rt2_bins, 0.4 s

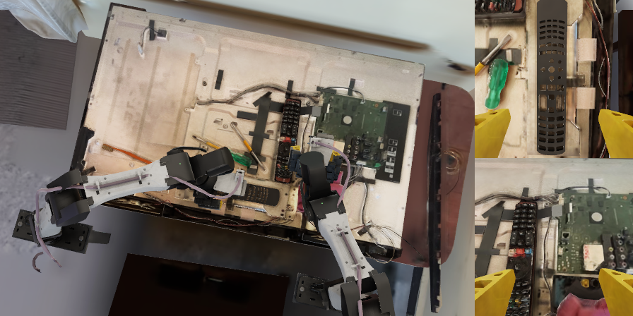R 360 -261 124, 72 6 -69, 9 -100 1, 79. L 221 -38 102, 1 -40 -92, -100 -4 1, 84. Camera 57 -118 1471, 18 4 -98, 22 -98 0

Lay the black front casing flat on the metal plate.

0 128 128 128 128 128 128 39 128 134 133 128 129 128 26
